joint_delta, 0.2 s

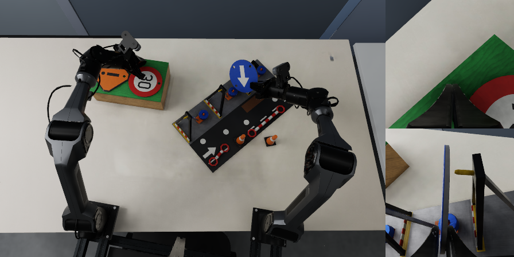R joints -10 121 -80 66 54 -81, 492 -235 117, 45 73 -52, 59 -68 -44, 5. L joints 5 134 -112 -40 51 67, 568 182 118, 44 -51 -74, -75 -66 1, 0. Camera 43 -14 970, 30 0 -95, 4 -100 1

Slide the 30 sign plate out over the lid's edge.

R500500500500500501495 L501493510499519532500
